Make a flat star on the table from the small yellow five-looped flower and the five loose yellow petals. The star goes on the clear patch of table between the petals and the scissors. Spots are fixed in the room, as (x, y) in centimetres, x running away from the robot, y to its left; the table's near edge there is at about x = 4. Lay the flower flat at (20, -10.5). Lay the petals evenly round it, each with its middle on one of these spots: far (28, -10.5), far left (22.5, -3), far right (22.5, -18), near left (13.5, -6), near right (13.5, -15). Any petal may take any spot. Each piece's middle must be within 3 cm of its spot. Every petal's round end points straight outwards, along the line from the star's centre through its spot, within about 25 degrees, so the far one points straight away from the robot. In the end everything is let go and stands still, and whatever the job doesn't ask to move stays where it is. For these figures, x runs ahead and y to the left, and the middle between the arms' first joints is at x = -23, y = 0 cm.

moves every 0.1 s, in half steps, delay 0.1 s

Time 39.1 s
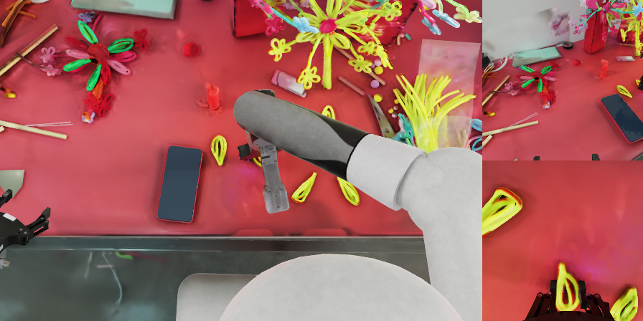C575 R509785327500600500402500479027e567685285 L406736293532559574591502459069e420698174

hold
R502484502 L521508509496506502475
R502466502 L543516517492510505475
R518450505500516500490 L584528534485526509482
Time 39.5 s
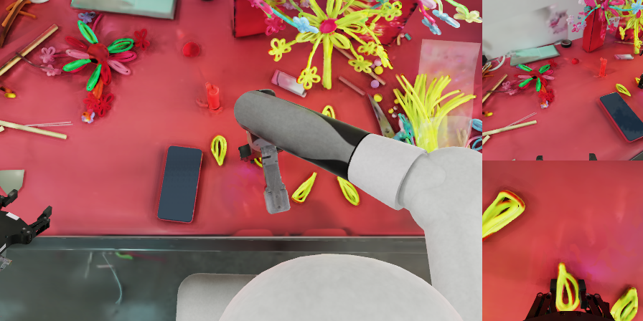C575 R510783326501600500402501479027e569684285 L409738294533561572590502457055e418698176

R537448508500532500490 L611538547481542511500
R575464513502560502490 L620538552481554515500
R599478511502580502490 L615538548481558517500
R617492510500586500490 L609538547483562521500
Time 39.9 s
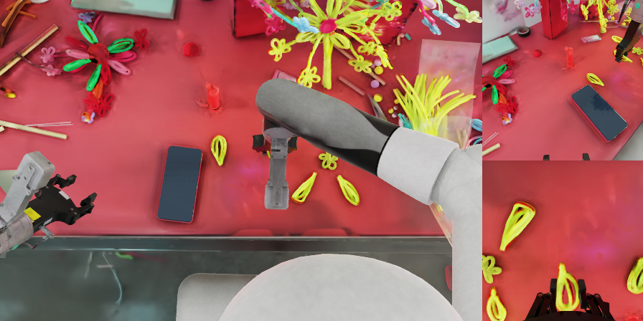C575 R520775327500600500401500511027e580680285 L430746302546573551573501432045e404695191

R613498508500586500490e587484480 L603536545486566523500
R613500506498586500490e581480477 L589528540489560521500
R573496509500548500490 L548516531495542516500
R569498507502550500490 L554516534495548518500
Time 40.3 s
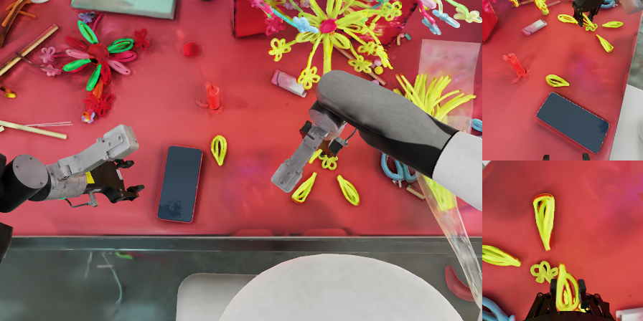C575 R541774329500600500423501564027e597678281 L450753309550583522539501408045e391688222

R587502506500574500490 L577524541498564524500
R613508508500588500490e564496468 L600520553500580524500e569556664
R587524506500566502490e542500475 L604518555504586526500e570510674
R562534504500544500490 L596516554508586528500
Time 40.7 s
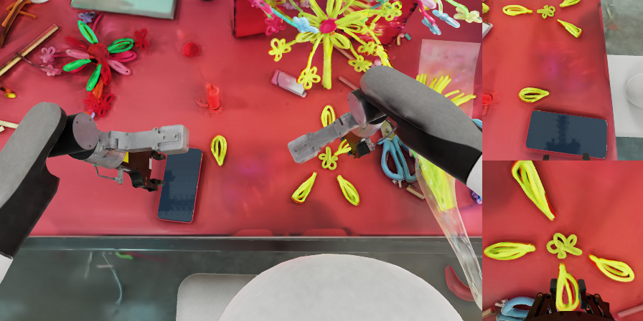C575 R558776331500600500464500593027e606678277 L463760314541591498496500400045e398693246

R530540500500522500490 L577516547512586527500
R510540497 L567514544514586525500
R498526498500500500514 L559514536518586523500
R498514498500500500512 L556514532519586521500
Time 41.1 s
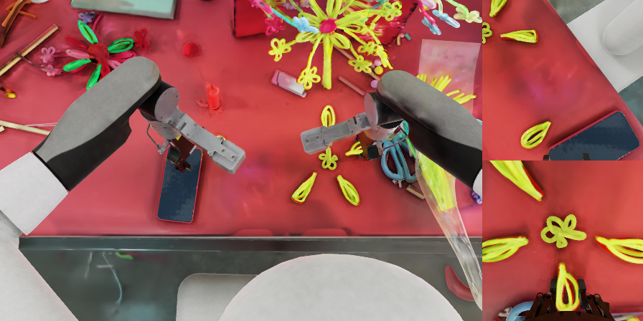C575 R564783331500600500478500598028e608681275 L478764322519597487438501422045e412686274

R498504502500500500509 L548514525521586517500
L541512519523588514500
L527508512517568509500e530466528
L518504503510546503500e513460521
